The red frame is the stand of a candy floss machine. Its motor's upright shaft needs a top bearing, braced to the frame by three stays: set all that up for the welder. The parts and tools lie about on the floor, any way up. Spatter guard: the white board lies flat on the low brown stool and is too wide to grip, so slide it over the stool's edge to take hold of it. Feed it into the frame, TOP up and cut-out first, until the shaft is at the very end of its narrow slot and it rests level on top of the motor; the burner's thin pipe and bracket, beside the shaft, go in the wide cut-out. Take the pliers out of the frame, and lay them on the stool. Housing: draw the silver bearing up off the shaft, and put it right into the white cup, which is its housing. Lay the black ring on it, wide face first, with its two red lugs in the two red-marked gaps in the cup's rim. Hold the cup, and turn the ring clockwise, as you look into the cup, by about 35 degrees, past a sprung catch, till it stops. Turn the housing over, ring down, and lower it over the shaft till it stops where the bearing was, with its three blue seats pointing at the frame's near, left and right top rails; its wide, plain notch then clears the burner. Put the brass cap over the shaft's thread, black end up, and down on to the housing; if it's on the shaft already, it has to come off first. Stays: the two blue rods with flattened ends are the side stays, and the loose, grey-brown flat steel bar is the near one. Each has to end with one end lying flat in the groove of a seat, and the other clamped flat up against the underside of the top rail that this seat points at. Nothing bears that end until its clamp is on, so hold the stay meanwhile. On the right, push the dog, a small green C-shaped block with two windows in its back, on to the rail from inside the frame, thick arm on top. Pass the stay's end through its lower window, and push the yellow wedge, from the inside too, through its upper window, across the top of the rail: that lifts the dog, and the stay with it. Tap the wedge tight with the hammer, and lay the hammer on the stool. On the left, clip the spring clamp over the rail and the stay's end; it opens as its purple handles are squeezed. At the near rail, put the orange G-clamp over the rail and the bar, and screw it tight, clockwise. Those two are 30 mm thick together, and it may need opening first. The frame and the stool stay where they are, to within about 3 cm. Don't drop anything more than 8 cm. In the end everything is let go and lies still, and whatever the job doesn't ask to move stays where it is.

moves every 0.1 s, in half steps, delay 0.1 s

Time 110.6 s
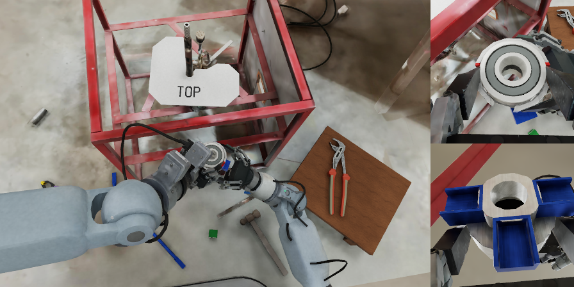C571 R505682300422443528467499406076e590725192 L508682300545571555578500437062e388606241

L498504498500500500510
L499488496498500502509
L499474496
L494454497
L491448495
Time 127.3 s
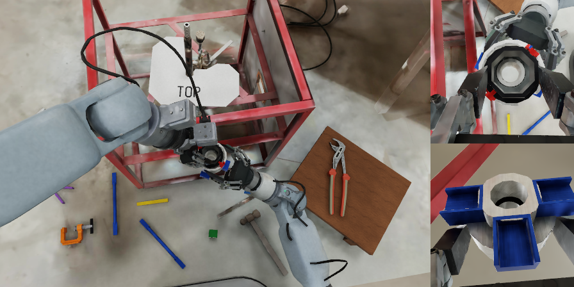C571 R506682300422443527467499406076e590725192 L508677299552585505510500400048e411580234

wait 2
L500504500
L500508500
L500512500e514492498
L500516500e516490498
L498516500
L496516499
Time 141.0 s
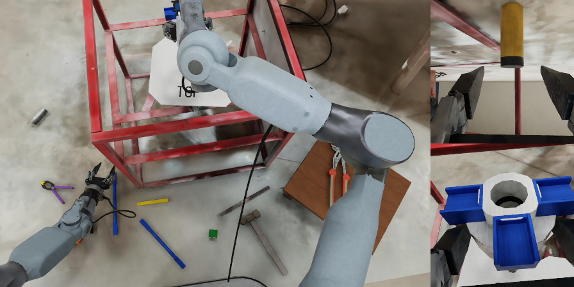C571 R489663388484558580598500519076e582634290 L404807326513551585401501514057e376694213

R505484507
R505484507
R507494509
R508506513506504503490
R509518511506504503490
R505526507
R503526504
R503526506e504502499
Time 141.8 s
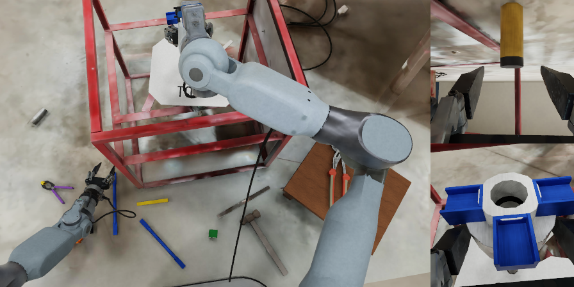C571 R489668389484557581598501518076e583636290 L404807326513551585401501514057e376694213

R503530506e504504499
R505530507
R505526507
R505526505
R503518506
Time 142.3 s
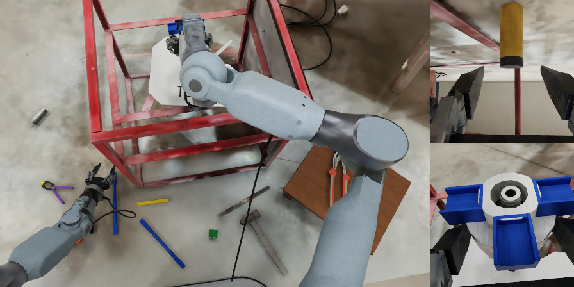C571 R489678389484557581598501518076e584639291 L404807326513551585401501514057e376694213

R503506506
R503502506
R503502506
R503504506
R503504506
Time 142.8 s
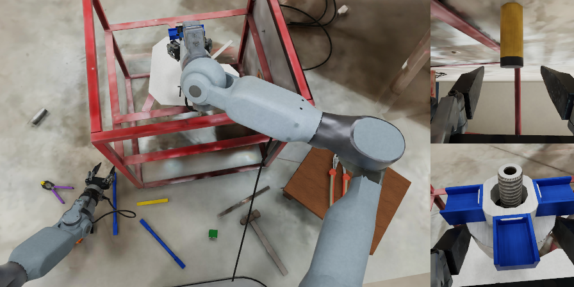C571 R489682389484557581598501518076e584641291 L404807326513551585401501514057e376694213

R503504508
R503504508
R503498506
R503490506
R503486508
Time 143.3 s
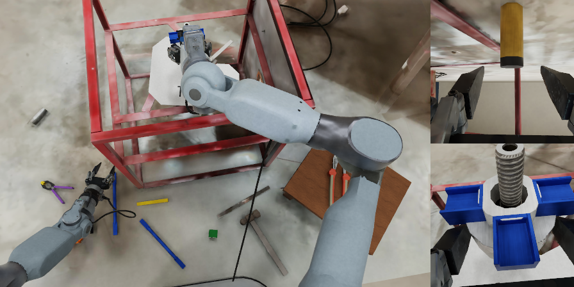C571 R489686389484557580598501518076e584642291 L404807326513551585401501514057e376694213

R503486508
R503486508
R503486508
R503486508
R501490504
R501490504
R501492504
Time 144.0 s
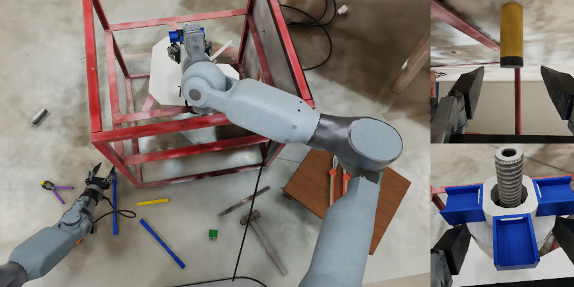C571 R489686389484557581598501518076e584642291 L404807326513551585401501514057e376694213

R502494502
R502508502
R502522502
R502534500
R502538498
R502524498
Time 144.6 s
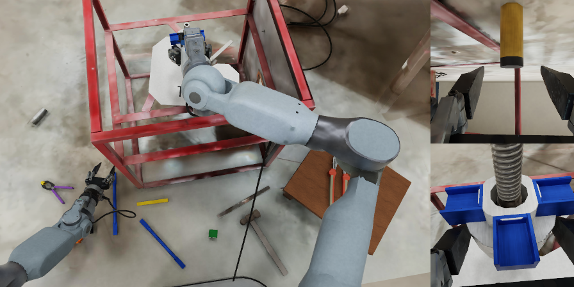C571 R490689390484556581598501518076e584644291 L404807326513551585401501514057e376694213

R502520498
R502518500
R502522498
R502516498e500518500
R500514500e500518500
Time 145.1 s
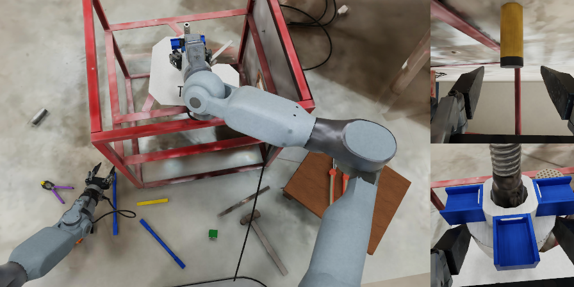C571 R490694389484556581598501518076e584647291 L404807326513551585401501514057e376694213

R500512500
R500508500
R500508500
R500510500
R500510500
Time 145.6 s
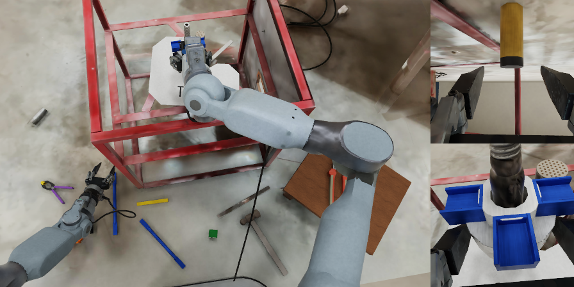C571 R490696389484556582598501518076e584649291 L404807326513551585401501514057e376694213

R500508500
R500508498
R502508498
R502508498
R500508498
R500508500
R500508498
R502508498
R502508498
R500508498
R500508498
R500508498
R500508498
R500508498
R502506500
R502506500
R500504498
R500504498
R500506498
R502506498
R502504500
R500504500
R500506498
R502506498
R502504498500500500523
R500504498500500500523
R503496490500500498521
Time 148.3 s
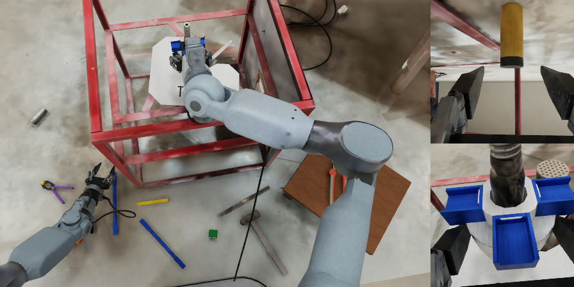C571 R490696390484555582598502518084e585649291 L404807326513551585401501514057e376694213

R505488480500500498508
R504472466
R506460456
R504450452
R504452452
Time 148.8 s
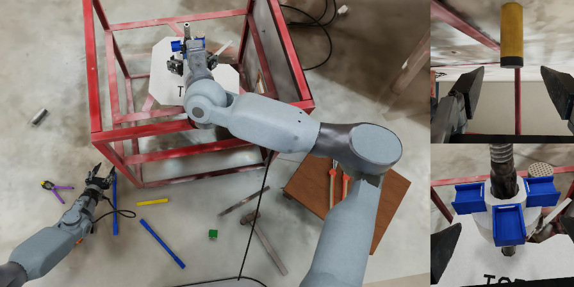C571 R492691383485555582599501517098e587647290 L404807326513551585401501514057e376694213

R500470470
R498488488e504506499
Re500510500
R502504498
hold
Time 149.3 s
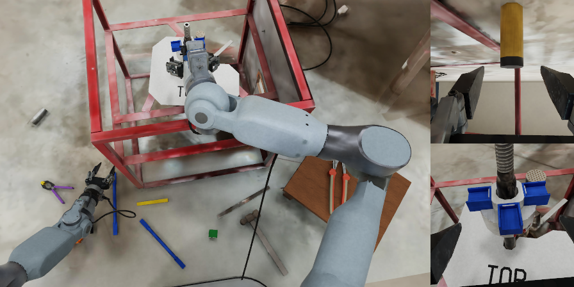C571 R492686378485555582598501518098e590646289 L404807326513551585401501514057e377694214

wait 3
L500506512
L501512522500502500500
L505518539
L502522551502504500500
L502520549
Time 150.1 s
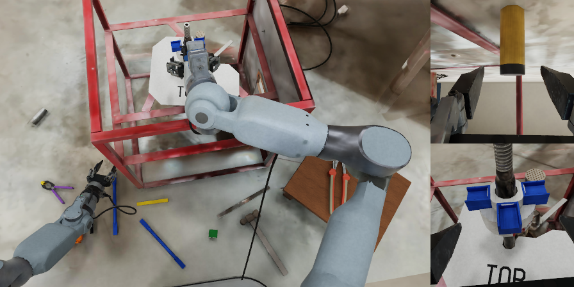C571 R492686378485555582598501518098e590646289 L405810331515552584401501516057e380697216

L495518540
L500514532e527526512
L502512529e525524509
L500508516
L499504504
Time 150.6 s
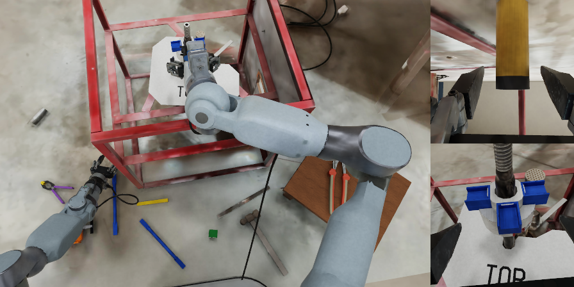C571 R492686378485555582598501518098e590646289 L405814339515551585401501517057e386703221

hold
hold
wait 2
L502500500500500500460
L502500500500500500460
L502500500500500500460
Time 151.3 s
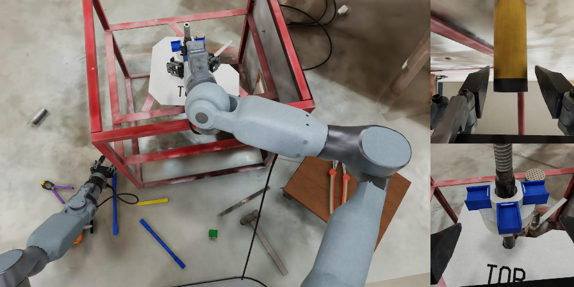C571 R492686378485555582598501518098e590646289 L405814339515551585401500517039e386703221

L502500500500500500470
L502500500500500500470
L502500500500500500470
L502476500
L502450500
L501430504
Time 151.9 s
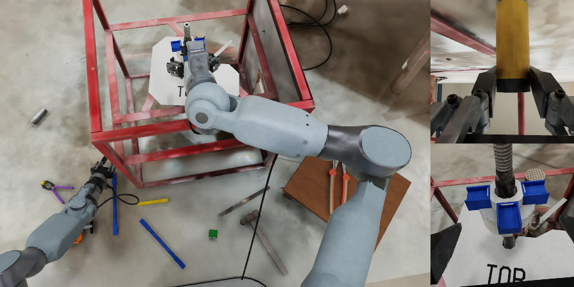C571 R492686378485555582598501518098e590646289 L405813338514552584401500516031e385702221

L505426509
L509454507
L507478507
L503492504
L499494506
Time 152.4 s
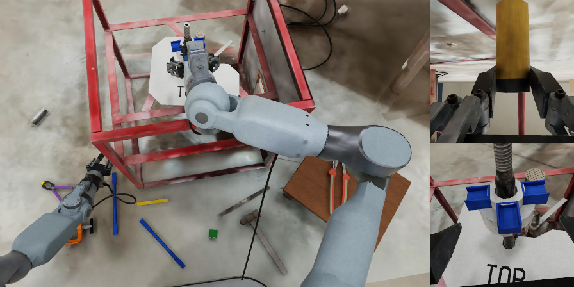C571 R492686378485555582598501518098e590646289 L406803339515552584401501517031e379695218

L497494506
L497494506
L497494506
L497494506
L498494504
L500496502
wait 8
R512492500503498506460 L499476506
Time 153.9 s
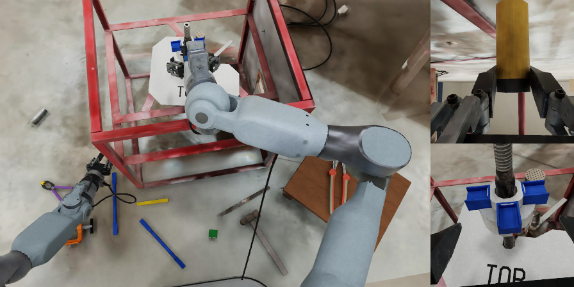C571 R492686378485555582598501518098e591646288 L406802339515551585401500517031e378694218

R524484501506498515460 L499454510500498498490
R530482500510498517467 L499416520500496498490
R523482495510494517486 L505394523498496498490
R516482486512494518500 L511378528501496496490
R514478484514494518500 L513378526
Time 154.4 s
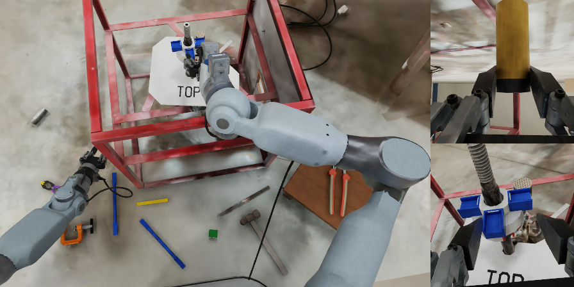C571 R498682378476547585597512521057e601649282 L404785342512553584401501513031e372685215

R506480472514492520500 L511382522501498496490
R508478471515492522500 L507380523501496496490
R501476462517488522500 L509378523500496498490
R500474456517486524500e549536450 L509378521500496498490e487472476
R498472449517484524500e547536450 L508378519502496496490e489478476
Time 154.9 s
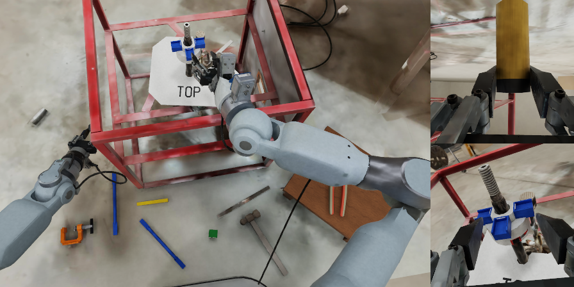C571 R500675371462528588591527531057e613654272 L404756348509553584400503509031e366673210

R499472447517484522500 L506378519503494494490
R497474447518484520500 L504382515501494496490
R497474447518484518500 L506376519
R499476445518482516500 L504376519502496496490
R497478443516482514500 L502378516502494496490
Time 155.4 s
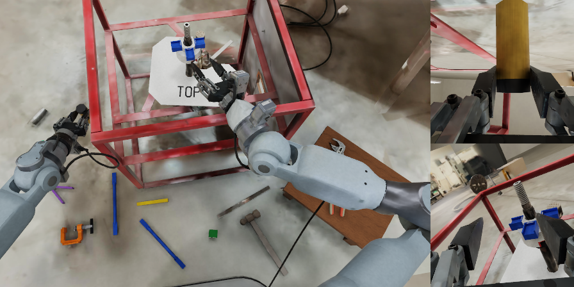C571 R500666358446503584579537550057e624659260 L404727352507553584400506504031e364667207

R498482439517482512500 L502376516504496497490
R496480437519480512500 L502378514504496497490
R499488433519480509500e522512456 L498376512504496499490e501496508
R499492431519482507500e520514458 L501378510504496499490e502498512
R500496425519480507500 L505376511505496495490
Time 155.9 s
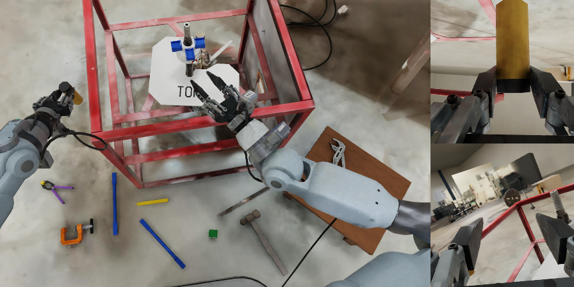C571 R499660342432483572564534569057e630660249 L403697354504552585400508499031e363663208

R498500421520478505500 L509378511503498494490
R500514421516480498500 L514376514504498497490
R500524421515482496500 L518378514506496497490
R504534424513482496500 L540390517
R507544428511482493500 L557398524502500496490
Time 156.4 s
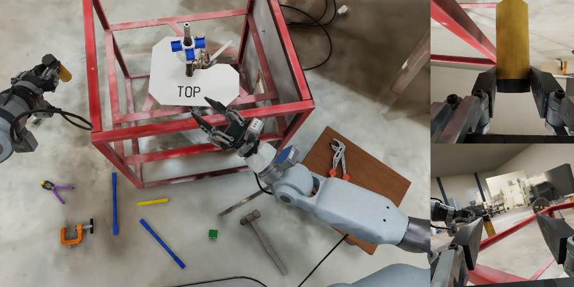C571 R499661322421472554550522584057e634659239 L407668357502550587401512496031e365660216

R510556439509486491500e511502465 L583418529e524466580
R511566447507488491500e508506471 L590434534e530458582
R514576457505488491500 L600456535498504502490
R515582464504490488500 L606466538496506501490
R517604464504490486500 L611472543496506503490
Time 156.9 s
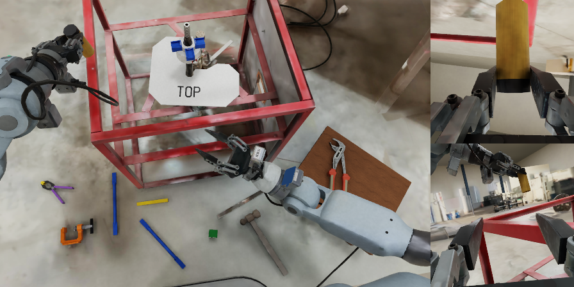C571 R501675306412474541539511591057e636659233 L429651364504550587401513497031e373653237

R517620460504488484500 L621476546498506504490e565452589
R519636462502490482500 L625482548497506506490e570444584
R519636462502490482500e495536495 L619486548497504508490
R519638460500490482500e495542493 L619488550497504508490
R523638463500492482500 L618492552499504508490e590448566
